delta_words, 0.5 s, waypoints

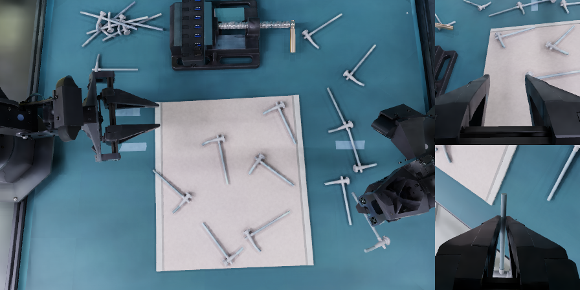R 223 643 40, -42 88 -21, 81 47 35, 3. L -137 646 200, 95 28 12, 8 15 -99, 30. Camera 784, -3 97 22, 100 3 0

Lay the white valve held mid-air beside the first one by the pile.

R left 64 up 24 away 45 tipaway 12 ccw 14 tipleft 28 close 3 L right 52 up 7 near 40 tipnear 7 cw 6 tipright 18 open 1
